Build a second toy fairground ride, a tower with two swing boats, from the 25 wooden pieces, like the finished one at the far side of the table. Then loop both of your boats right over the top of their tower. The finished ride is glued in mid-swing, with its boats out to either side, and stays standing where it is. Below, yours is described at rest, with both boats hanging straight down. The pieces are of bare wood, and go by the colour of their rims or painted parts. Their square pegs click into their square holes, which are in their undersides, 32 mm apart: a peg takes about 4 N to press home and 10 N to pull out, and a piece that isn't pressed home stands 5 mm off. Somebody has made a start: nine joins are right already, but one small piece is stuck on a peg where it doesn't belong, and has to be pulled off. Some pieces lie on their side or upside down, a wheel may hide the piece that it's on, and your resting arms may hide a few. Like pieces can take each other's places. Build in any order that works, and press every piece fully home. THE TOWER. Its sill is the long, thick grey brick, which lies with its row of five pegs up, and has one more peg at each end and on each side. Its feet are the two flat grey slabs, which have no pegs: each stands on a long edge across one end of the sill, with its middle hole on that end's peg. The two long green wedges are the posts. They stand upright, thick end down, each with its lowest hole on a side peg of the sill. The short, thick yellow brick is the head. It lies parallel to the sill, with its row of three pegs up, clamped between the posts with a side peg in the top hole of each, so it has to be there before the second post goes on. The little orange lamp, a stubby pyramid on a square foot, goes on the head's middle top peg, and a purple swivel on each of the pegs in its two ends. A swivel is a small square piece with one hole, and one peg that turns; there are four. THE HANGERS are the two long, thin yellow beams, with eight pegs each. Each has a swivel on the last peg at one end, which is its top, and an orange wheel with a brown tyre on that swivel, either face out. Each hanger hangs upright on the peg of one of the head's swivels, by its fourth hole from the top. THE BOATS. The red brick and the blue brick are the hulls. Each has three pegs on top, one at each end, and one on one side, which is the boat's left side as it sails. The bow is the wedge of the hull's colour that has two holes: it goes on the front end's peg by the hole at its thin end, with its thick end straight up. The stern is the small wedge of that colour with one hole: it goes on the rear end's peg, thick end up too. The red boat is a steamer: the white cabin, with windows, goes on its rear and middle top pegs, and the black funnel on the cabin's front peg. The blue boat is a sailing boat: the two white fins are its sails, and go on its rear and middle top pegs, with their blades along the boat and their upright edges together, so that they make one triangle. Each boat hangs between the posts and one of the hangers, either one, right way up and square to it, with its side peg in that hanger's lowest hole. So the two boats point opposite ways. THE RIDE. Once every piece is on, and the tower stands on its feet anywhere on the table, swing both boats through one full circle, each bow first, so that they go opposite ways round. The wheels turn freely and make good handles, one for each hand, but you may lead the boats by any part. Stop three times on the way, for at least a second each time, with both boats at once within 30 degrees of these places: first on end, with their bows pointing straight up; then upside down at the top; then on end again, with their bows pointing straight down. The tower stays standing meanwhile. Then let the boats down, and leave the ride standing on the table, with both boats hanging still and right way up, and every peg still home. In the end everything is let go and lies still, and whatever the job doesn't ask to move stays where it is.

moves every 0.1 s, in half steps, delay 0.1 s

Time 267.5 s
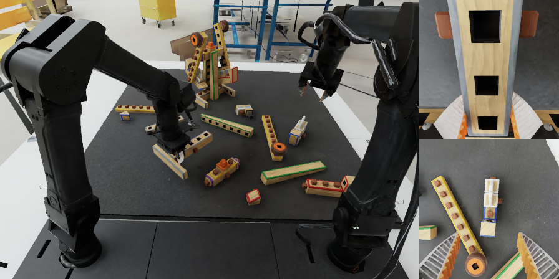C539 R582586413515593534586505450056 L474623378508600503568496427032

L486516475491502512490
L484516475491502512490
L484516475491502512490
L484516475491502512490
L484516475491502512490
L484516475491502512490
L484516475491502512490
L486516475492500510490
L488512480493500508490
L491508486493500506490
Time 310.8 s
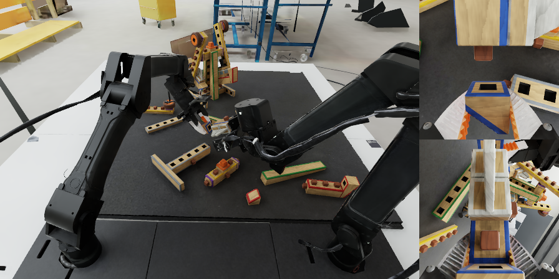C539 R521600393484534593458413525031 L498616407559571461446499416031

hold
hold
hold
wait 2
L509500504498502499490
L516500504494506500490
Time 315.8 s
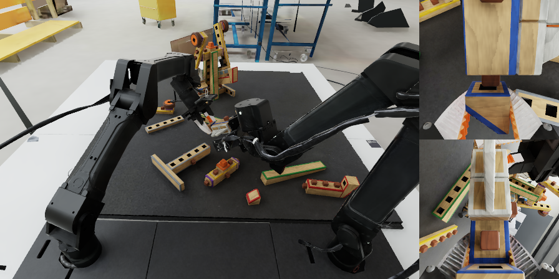C539 R521600393484534593458413525031 L503614406558569457444495417031

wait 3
R498500499 L505494493499502497490
R496502499 L511490489498502495490
R496504499 L514486486496502494490
L513488488498502495490
R496504499 L516486487496502494490
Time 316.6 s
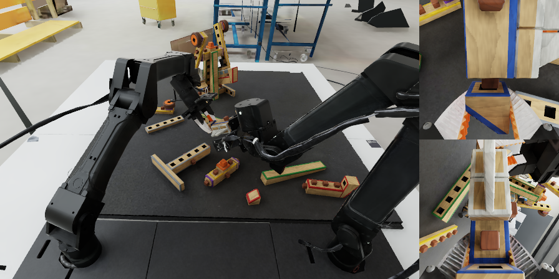C539 R521600393484534593458413525031 L503613405559569457444496417031

R496504499498498499490 L521482484497502492490
R494506498 L524478481495502492490
R494506498 L529476481495502490490
R496506499 L526476482495502490490
R494506498 L523478485495502492490
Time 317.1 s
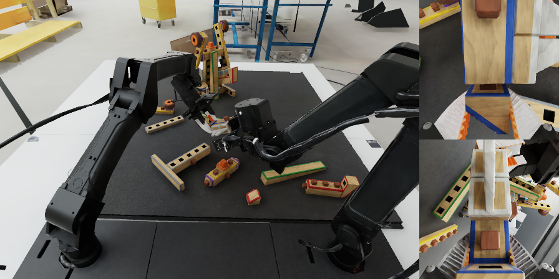C539 R522600393485534593459413526031 L504613405559568456444496417031

R494508498 L523480485495502492490
R494506498 L523480485495502492490
R494506498 L521480484495502492490
R494506498 L523480485495502492490
R494506498 L523480485495502492490
R494506498 L523480485495502492490
R496506499 L523480485495502492490
R496506499 L523480485495502492490
R496506499 L521480484495502492490
R494508498 L520480486495502492490
R494508498 L517484485494500493490
R494508498 L517484485494500493490
R493508497496496499490 L515486484493500495490
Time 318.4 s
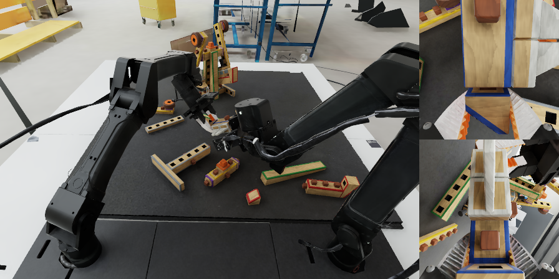C539 R522600393485534593459412525031 L504612405560567457444497417031

R493508497496494499490 L514486486494500493490
R484506496497492501490 L522478483495502492490
R478502496497488503490 L528474483495502490490
R472502496498486506490 L535470481496504488490
R472500496498486506490 L535470481496504488490
R468500494497484507490 L538466480497504486490
R460500493497482507490 L538468478497504486490
R454500491496478509490 L541466477496504483490
R450498491496478511490 L545462477498504482490
R450498491496476511490 L547462477498506482490
R450498491496476511490 L547462477498504482490
R450498491496476511490 L547462477498504482490
R450498491496476511490 L547462477496504481490
R450498491496476511490 L547462477498504482490
R448498491496476511490 L545462477498504482490
R450498491496476511490 L545462477496504481490
R450496491496476511490 L547462477496504481490
R450498491496476511490 L545462477498504482490
R455512489493478508490 L552456475502514484490
R463524486488478504490 L556452472505522487490
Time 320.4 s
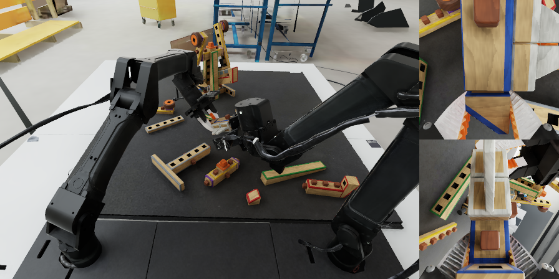C539 R522599393486533593460412525031 L505611405560568458443499418031

R462528483487478501490 L553456469505516487490
R457540479482474502490 L547472460492514482490
R457546479480474501490 L546478458490512481490
R457546479480474501490 L546478458490512481490
R457546479480474501490 L548480459490512481490
R457546479480474501490 L548480459490512481490
R457546479480474501490 L548478459490512481490
R457546479480474501490 L546480458490512481490
R457546479480474501490 L546478458490512481490
R462540481482476502490 L540482464491512484490
R468534483485480501490 L533486470491510484490
R472528485487484501490 L527490474492510486490
R477522487489486500490 L521494478492508486490
R483516489493490502490 L515498482494506487490
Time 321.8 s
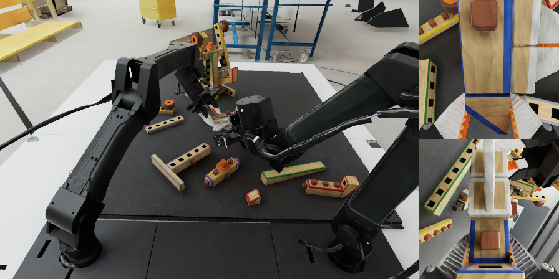C539 R523596394488529595461411523031 L506607407558572461441503419031

R488510491494494500490 L509502488495506490490
R491504495497496501490 L503506493495504490490
R497496497500500500490 L496506499497504490490
R496498499 L490510503498502493490
R496498499 L484514509
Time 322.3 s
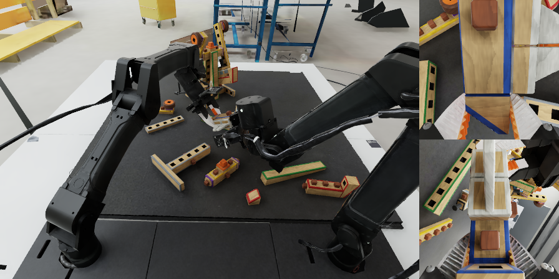C539 R523596394488530595460411523031 L507608406558571461441503419031

R496498499 L484514509
R496498499 L479518511500500496490
R496498499 L475520514
R496498499 L472522517501498498490
R496498499 L467524519
L466528521
L463530524502498501490
L463530524
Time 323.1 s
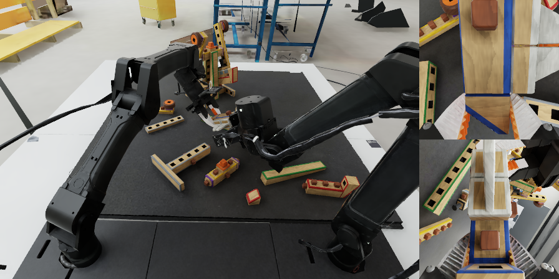C539 R523596394488530595460411523031 L506608406559571460441504419031

L465530525
L465530525
L465530525
L465532525
L465532525
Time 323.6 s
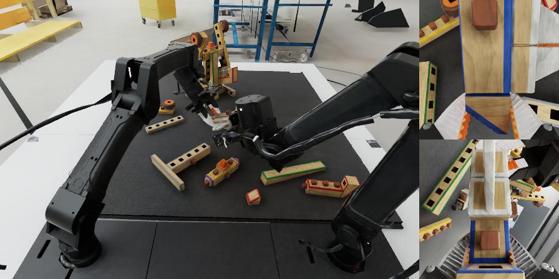C539 R523596394488530595460411523031 L506607406559570460441504419031

L465534525
L465532525
L465532525
L465534525
L465532525
L465534525
L465534525
L465534525
L467534526
L467534526
L467534524
L467534526
L467534526
L467534526
L467534526
L467534526
L469532525
L471532525
L471532525
L471532525
R513482505508508501490 L451548526505496519490
R524462511516516502490 L434564528505494536490
R534442517523524502490 L424580531506502539490
R532444517523522502490 L426578530507502537490
R533446515523522502490 L427580528505502536490
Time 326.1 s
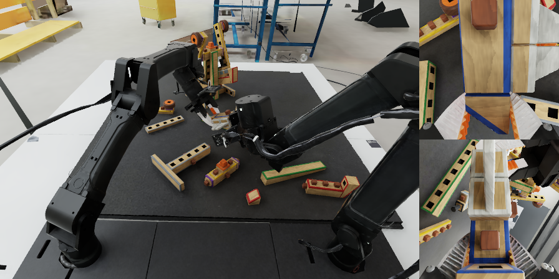C539 R522595394487529595461411522031 L506607406558571460441503420031

R531448514521520502490 L427582523503500536490
R531448514521520502490 L428582526503500536490
R531450514521520502490 L428584526503500536490
R531450514521520502490 L428584526503500536490
R531450514521520502490 L428584526503500536490
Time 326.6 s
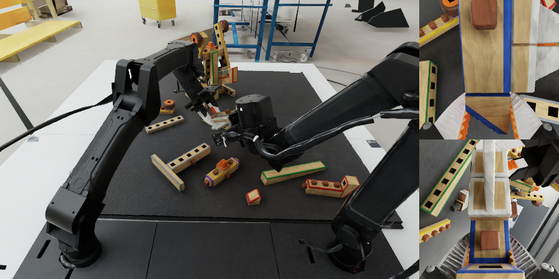C539 R522595394488529595462410522031 L506606406558571460441503420031

R531450514521520502490 L428584526503500536490
R531450514521520502490 L428584526503500536490
R531450514521520502490 L428584526503500536490
R531450514521520502490 L428584526503500536490
R533450515521520502490 L428584526503500536490
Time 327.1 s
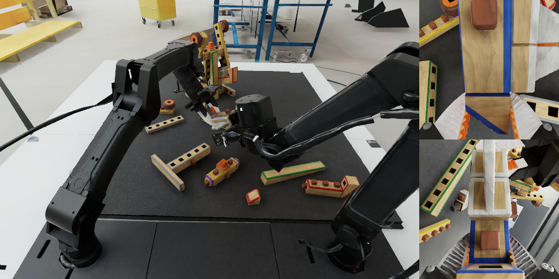C539 R522595394488529595462410522031 L506606406558571460441503420031

R531450514521520502490 L428584526503500536490
R531450514521520502490 L428584526503500536490
R531450514521520502490 L428584526503500536490
R531450514521520502490 L428584526503500536490
R531450514521520502490 L428584526503500536490
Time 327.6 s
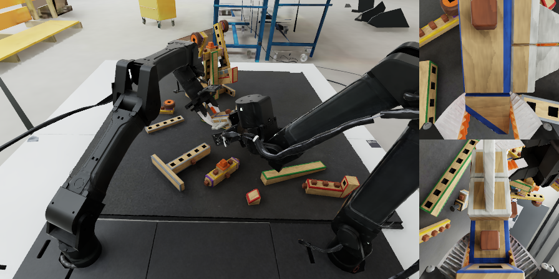C539 R522595394488529595462410522031 L506606406558571460441503420031

R531450514521520502490 L428584526503500536490
R531450514521520502490 L428584526503500536490
R524460509515516501490 L441568520504498527490
R518472505511512500490 L454552514505494521490
R518470505511512500490 L453552516507494522490
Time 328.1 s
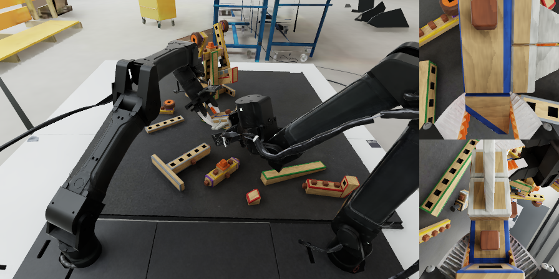C539 R522596393487530595461411523031 L505607406558571459441502420031

R514470508512508502490 L466528521512492513490
R512472509510506502490 L478514524515492510490
R510478506508504501490 L485506522515490506490
R510478506508506501490 L491506524515492506490
R510484506506506500490 L494502526516492502490
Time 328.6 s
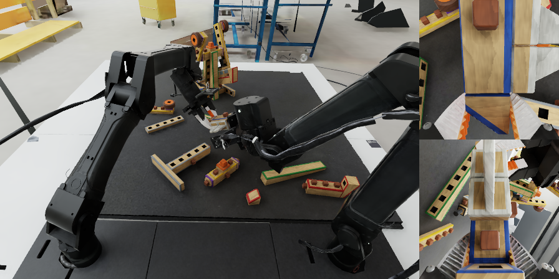C539 R520597392485531594461411524031 L503608404558570459443499418031

R511490504504504500490 L499500525517494500490
R511492504 L503496525518494498490
R509494504503504499490 L506490524517494496490
R507498503501502498490 L511486521517494494490
R507500503 L514482520516494491490
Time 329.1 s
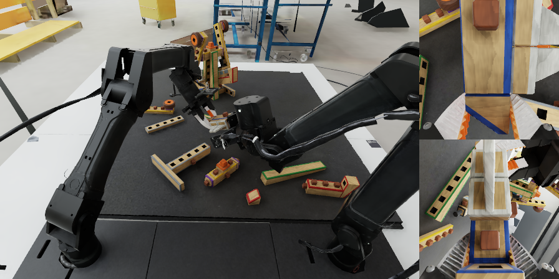C539 R520596392484532594461411524031 L503608404559571461445500417031

R506502502 L517478522516494491490
R507502503 L517478524517494489490
R507502503 L517478524517496489490
R507502503 L519478524517496489490
R509500504 L519478524517496489490
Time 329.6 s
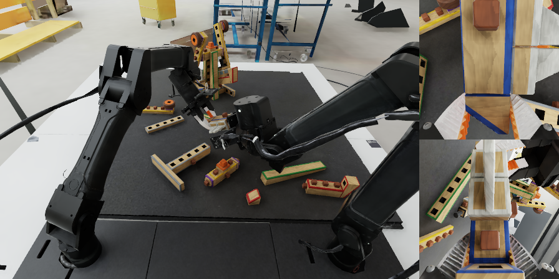C539 R520597392484532593461411524031 L503608403559571461446499416031

R509502504 L519478524517496489490
R509502504 L519478524517496489490
R509502504 L519478524517496489490
R509502504 L519478524517496489490
R509500504 L519478524517496489490
R509502504 L519480524517498489490
R509504504 L521482523515498489490
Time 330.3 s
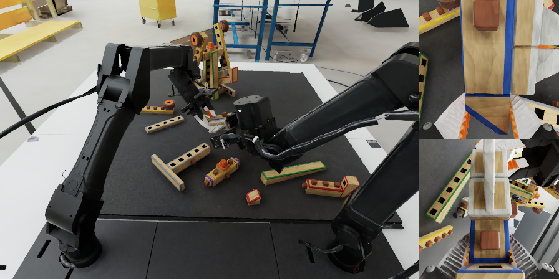C539 R520596392483532593461411523031 L503607403559572463447500415031

R509504504 L521482523515498489490
R509504504 L521482523515498489490
R500510496496498499490 L514484508512490492534
R488516487492492499490 L510486491507482492534
R490514488493492497490 L506492496510484495522
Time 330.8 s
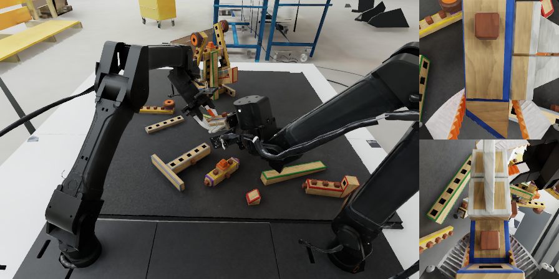C539 R519597391482532593462411524031 L503606402561571465449502414052

R497510492495496496490 L511498498503490497500
R503512497497498492490 L505486510500494496500
R503514499497498490490 L489472517
R503514499497496490490 L468454526500488496500
R503514497496496488490 L448440534498482493500
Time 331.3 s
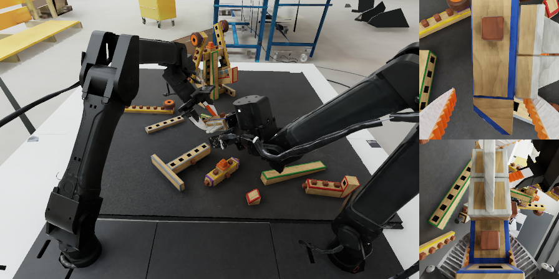C539 R518596390480533592466409524031 L501603403564571470453505412064

R503516497497496486490 L451458526498482495500
R501520509494496500490 L440462533498478499500
R495520519492494514490 L426470542501472503500
R493522523490494522490 L414470546499466504500
R494518528491494524490 L407468548500464504500
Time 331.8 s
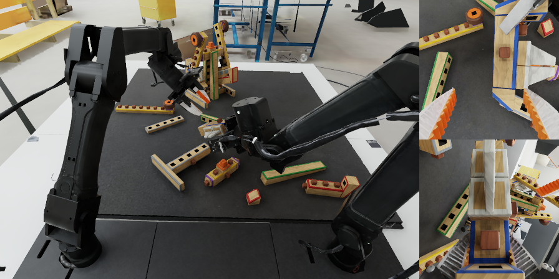C539 R516601389475539589466411529031 L494590405572565476464505407064

R492504527494496526490 L407470541497464503500
R488496525496496526490 L407478535495462502500
R491488524502498522490 L423494528494470504500
R490484526505498521490 L422496526494468504500
R492482527505498521490 L418490529494466504500
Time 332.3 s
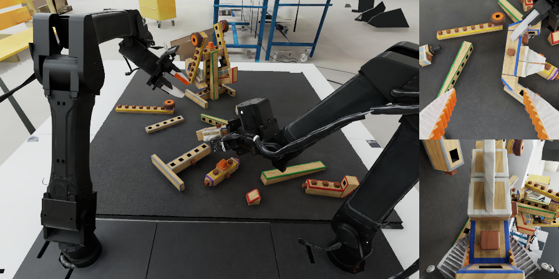C539 R516606391467545583476411538031 L480578409579560491484505401064

R494484528505500519490 L412488528492464503500
R493484529503498520490 L405482530493462502500
R493486529502498522490 L405482524491460501500
R493482529502498522490 L416490519489464500500
R490482532500498528490 L417490515487462499500
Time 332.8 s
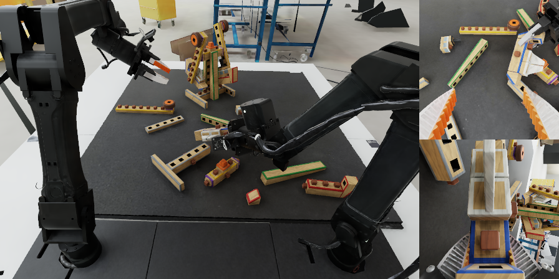C539 R515609392461547579484412544031 L466568411583555505505502400064

R487482534499496532490 L413488516484458496500
R489480534502496529490 L423498515485464499500
R487478534500496532490 L429500518482462497500
R484476535498494538490 L438502517476462495500
R486476535496494539490 L440506516471458493500
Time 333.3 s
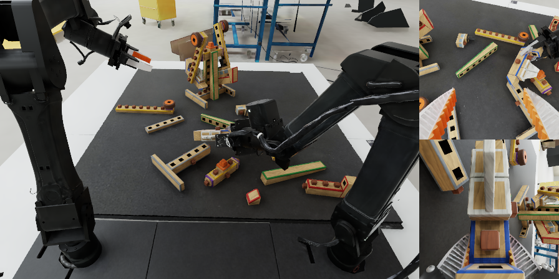C539 R515612393453548574497415553031 L456560409585550518525492404064

R486476535495492541490 L438504517469456492500
R486472531495492541490 L448510519467458492500
R487472529496490539490 L456514524465460491500
R489474528494490538490 L463522529462462492500
R492474527494490538490 L464526531462462492500
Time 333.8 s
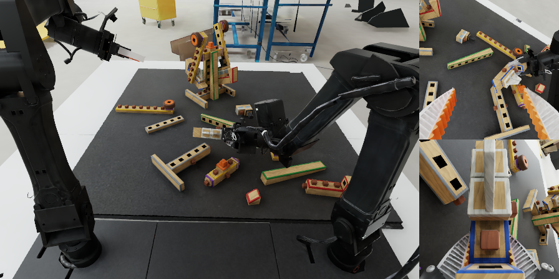C539 R515614395441547566513425565031 L451555406586545524542465416064

R494474526494490538490 L471530532462462492500
R496474522494490538490 L477534532462464492500
R497472520492488538490 L481534533462466492500
R499472519492488538490 L484534537462468494500
R500470517493486536490 L490538537462470494500
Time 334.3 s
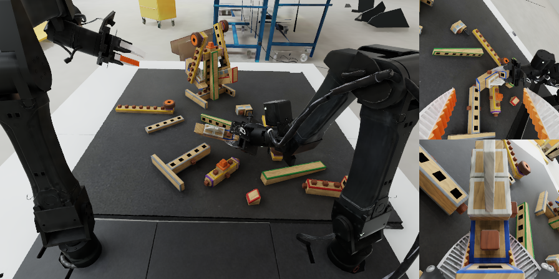C539 R516615395430542557526440576031 L452555405587542527549437439064

R503472514493486536490 L497540535461470496500
R504472512491486535490 L508544535459474495500
R505472510491484535490 L512544535459474495500
R501464509493482536490 L512546535461474496500
R498460510492480538490 L510550534458474497500
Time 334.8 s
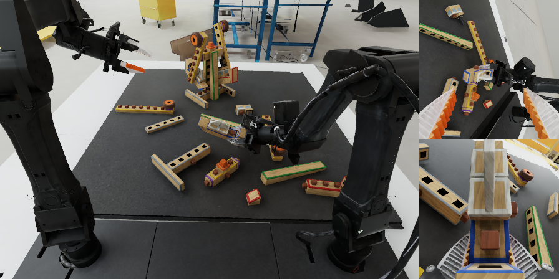C539 R518613396419534548533459585031 L456558404588541525547417469064

R475440514503478531490 L510546536466476500500
R456426520516476525490 L507542537470478501500
R446418522524478520490 L505544536475480503500
R459440517523484513490 L508546535471480502500
R479466511517490506490 L515550534467480502500
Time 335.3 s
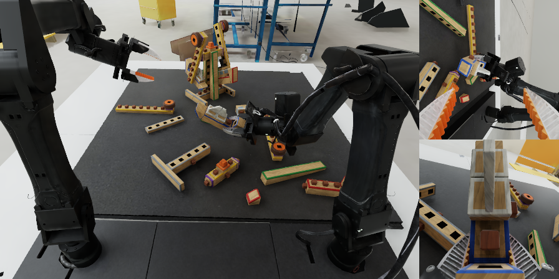C539 R513604398410520538530467589031 L462562403589540521542409499064

R495484509514496503490 L520552531463478501500
R498488510513498501490 L523554530463478503500
R499488513515498501490 L521556529461476502500
R499488513515500501490 L520552531462476505500
R499488513515500501490 L521552529462476505500
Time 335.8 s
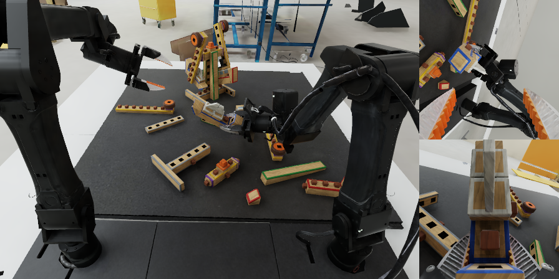C539 R511602398408518536529467590031 L470566401590540515535411531064

R499490513515500501490 L521552529462476505500
R499490513515500499490 L522556528461476506500
R499490513515498499490 L522554528461476506500
R499492513515498499490 L522554526460476508500
R499492513515500499490 L524556526460474508500
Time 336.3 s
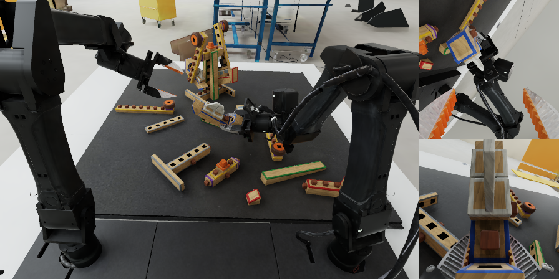C539 R511601398408518536529468590031 L478571398591541509527426561064

R499492513515500499490 L527560525460474508500
R499492513515500499490 L527562525460474510500
R499492513515500499490 L516552532477478510500
R499492513515500499490 L513548537489482513500
R499492513515500499490 L512550541499484513500
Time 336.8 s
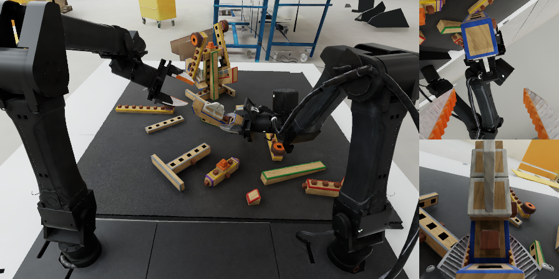C539 R511601398408518536529467590031 L485575395591541503521448583064

R500492511513500499490 L514550542503486514500
R501494509511500498490 L512550541505486515500
R502496507509500499490 L509546544509486514500
R502496507507500498490 L504548545509486514500
R502498505507500498490 L504548546511486515500
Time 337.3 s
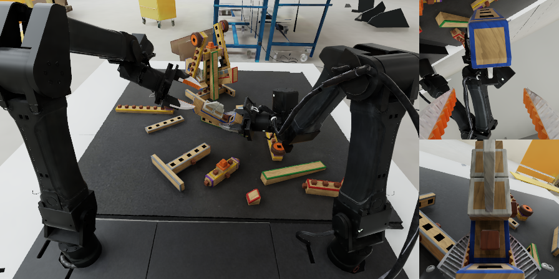C539 R511601399408516536529465589031 L490578394591540501519456588064

R502498505507500498490 L504546546511486515500
R503500503 L504546546512486518500
R503500503 L497546546512488518500
R503500503 L493544547515488517500
R503500503 L488544547517488517500
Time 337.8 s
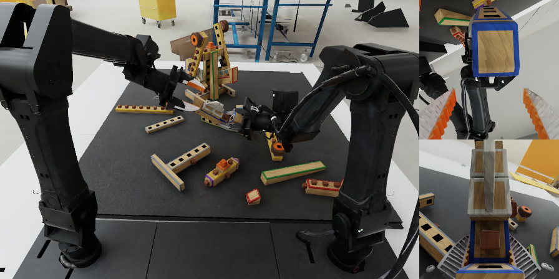C539 R511600399408516536529464589031 L493578393592540500518458589064

R503502503 L488544549517488517500
L488544547517488517500
R503500503 L488544547517488517500
R503500503 L488544547517488517500
R503500503 L488542547517488517500
R503500503 L488542547518488515500
R503500503 L489542545518488515500
L489542545518490515500
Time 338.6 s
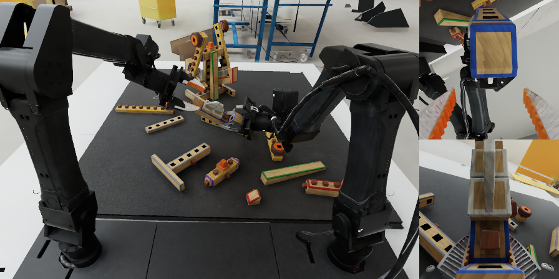C539 R511600399408516536528463588031 L493579394591541501517458589064

L489542545515490517500
L489540545518490515500
L489540545518490515500
L489540545518490515500
L489540545517490517500
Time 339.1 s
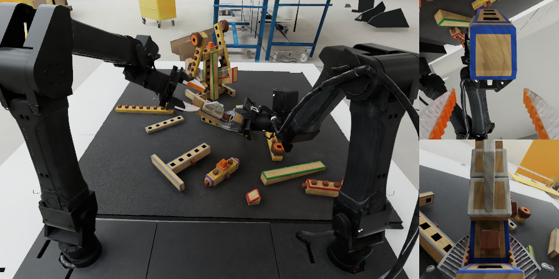C539 R511600399408516536528461588031 L493579394591541501517459589064

L489540545516490515500
L490538543516490515500
L490536543516490515500
L491536541514490514500
L491536541514490514500
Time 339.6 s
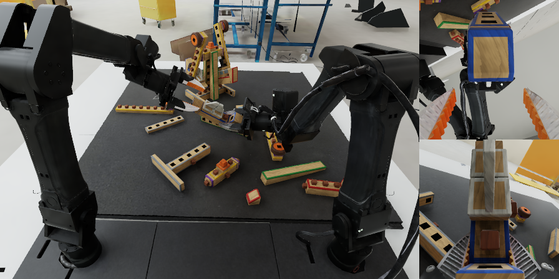C539 R511600399408516536528461588031 L492579394591541502517458589064

L491536541514490514500
L489536541514490514500
L489536539514492514500
L491536539514492514500
L490538543511494515500
L489540551511500517500
L488544560507506520500
L487546557505508519500
L482550540504504519500
L482550525502500518500
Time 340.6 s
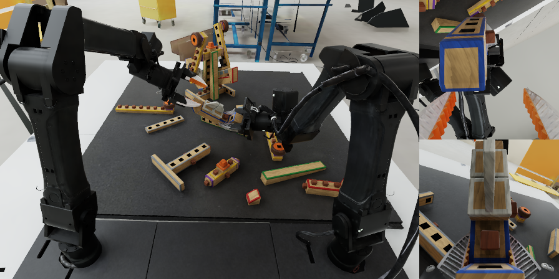C539 R511600399408516536528461588031 L493579399590543499522456587064

L482544523504498517500
L484542530507496516500
L483542534508496514500
L484542537508496514500
L484540537508494514500
